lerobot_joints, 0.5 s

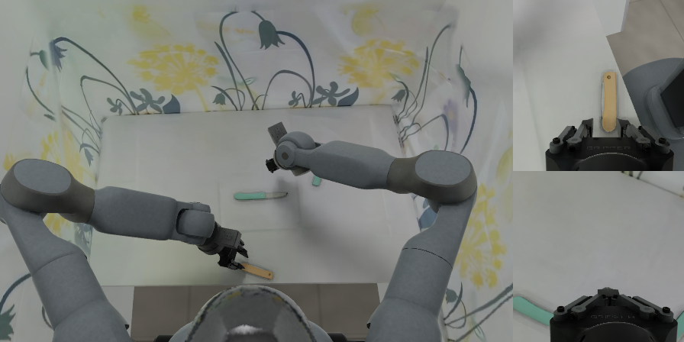R joints 21 63 -87 86 126 -35 37, 568 -84 71, 32 9 -94, 44 -90 7, 0. L joints -24 -54 104 -114 -50 24 17, 269 14 38, -12 -41 -90, -96 29 -1, 32. Camera 18 3 1237, 41 -2 -91, -1 -100 2
{"right_j1.pos": 21.4, "right_j2.pos": 63.1, "right_j3.pos": -87.1, "right_j4.pos": 86.0, "right_j5.pos": 125.8, "right_j6.pos": -34.8, "right_j7.pos": 37.4, "right_grip.pos": 0, "left_j1.pos": -23.6, "left_j2.pos": -53.7, "left_j3.pos": 103.8, "left_j4.pos": -113.9, "left_j5.pos": -50.5, "left_j6.pos": 24.1, "left_j7.pos": 17.5, "left_grip.pos": 32}

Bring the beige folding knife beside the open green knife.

{"right_j1.pos": 25.9, "right_j2.pos": 65.7, "right_j3.pos": -94.2, "right_j4.pos": 84.9, "right_j5.pos": 126.4, "right_j6.pos": -32.4, "right_j7.pos": 31.8, "right_grip.pos": 0, "left_j1.pos": -23.9, "left_j2.pos": -55.4, "left_j3.pos": 105.5, "left_j4.pos": -113.7, "left_j5.pos": -51.1, "left_j6.pos": 23.2, "left_j7.pos": 16.6, "left_grip.pos": 31}
